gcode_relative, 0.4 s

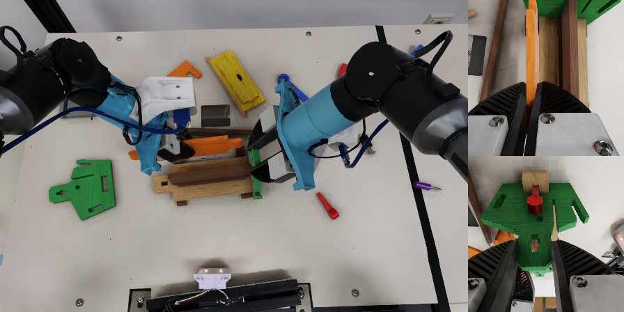R 285 -77 109, -4 50 -87, -100 -8 0, 32. L 320 45 77, -8 -49 -87, -98 -9 15, 7. Camera 105 -31 619, 34 -1 -94, -3 -100 0

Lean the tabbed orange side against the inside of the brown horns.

T1 G91 G1 X0.0 Y0.0 Z0.0 A0.0 B0.0 C0.0 S0.0
T2 G91 G1 X-0.4 Y-2.0 Z-5.7 A0.0 B0.4 C0.0 S0.0
